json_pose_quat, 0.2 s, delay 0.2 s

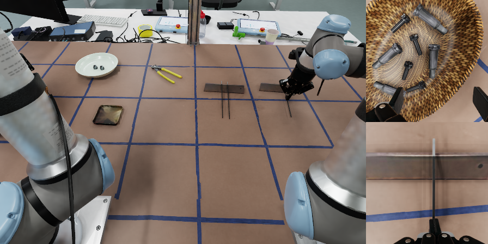R 542 -387 32, 12 0 -99, -8 -100 -1, 2. L 475 654 113, 0 0 -100, 67 -74 0, 88. Camera -90 41 591, 65 1 -76, 2 -100 1
{"right": {"position": [0.542, -0.387, 0.032], "rotation": [0.000, -0.997, 0.039, -0.061], "gripper": 0.002}, "left": {"position": [0.475, 0.654, 0.113], "rotation": [0.000, 0.932, 0.362, 0.000], "gripper": 0.088}}

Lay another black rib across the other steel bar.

{"right": {"position": [0.542, -0.388, 0.026], "rotation": [-0.003, -0.997, 0.039, -0.061], "gripper": 0.017}, "left": {"gripper": 0.089}}
